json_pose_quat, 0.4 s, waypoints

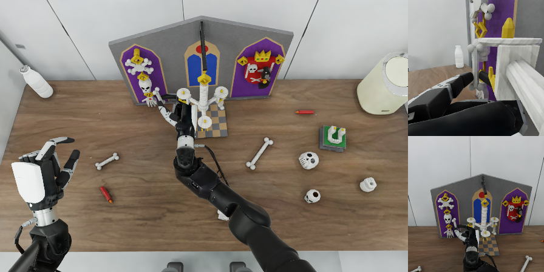R 598 133 118, 46 88 7, 89 -46 -3, 8, tips -6 142 174, -4 170 169, -12 129 110, -34 125 105, -51 127 109. L 399 318 232, 75 -58 -32, 44 9 89, 23, tips 52 134 169, 48 179 163, 41 131 105, 62 128 97, 78 128 96. Camera 149 0 849, 41 0 -91, -1 -100 0
{"right": {"position": [0.598, 0.133, 0.118], "rotation": [0.388, -0.589, -0.346, -0.619], "gripper": 0.008, "thumb": [-0.006, 0.142, 0.174], "index": [-0.004, 0.170, 0.169], "middle": [-0.012, 0.129, 0.110], "ring": [-0.034, 0.125, 0.105], "little": [-0.051, 0.127, 0.109]}, "left": {"position": [0.399, 0.318, 0.232], "rotation": [0.561, 0.654, 0.480, 0.164], "gripper": 0.023, "thumb": [0.052, 0.134, 0.169], "index": [0.048, 0.179, 0.163], "middle": [0.041, 0.131, 0.105], "ring": [0.062, 0.128, 0.097], "little": [0.078, 0.128, 0.096]}}

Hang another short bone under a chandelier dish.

{"right": {"position": [0.607, 0.107, 0.119], "rotation": [0.390, -0.570, -0.342, -0.637], "gripper": 0.000, "thumb": [-0.006, 0.141, 0.175]}, "left": {"rotation": [0.561, 0.654, 0.480, 0.165], "gripper": 0.030, "thumb": [0.052, 0.135, 0.169], "index": [0.048, 0.178, 0.163]}}
